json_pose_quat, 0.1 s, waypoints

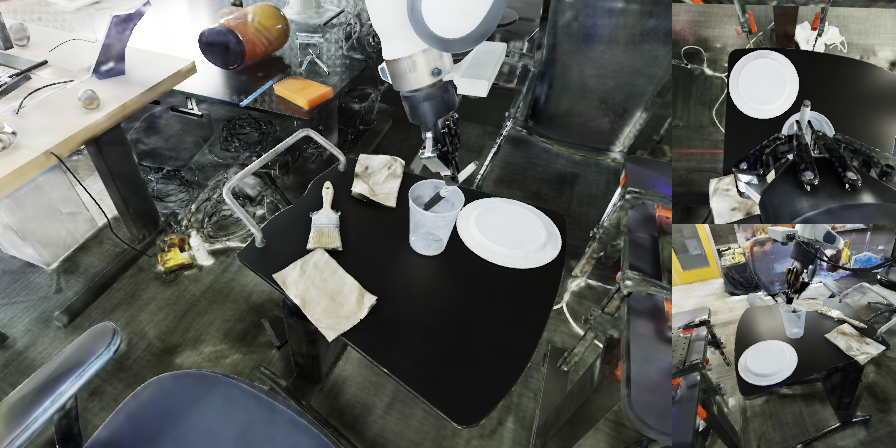R 481 25 152, -41 -1 -91, -1 100 -1, 11. Camera 406 595 566, 33 -65 -69, -90 -44 -2
{"arm": {"position": [0.481, 0.025, 0.152], "rotation": [0.209, 0.005, -0.978, 0.004], "gripper": 0.011}}

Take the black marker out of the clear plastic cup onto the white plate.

{"arm": {"position": [0.460, 0.032, 0.220], "rotation": [0.215, -0.001, -0.977, -0.003], "gripper": 0.000}}
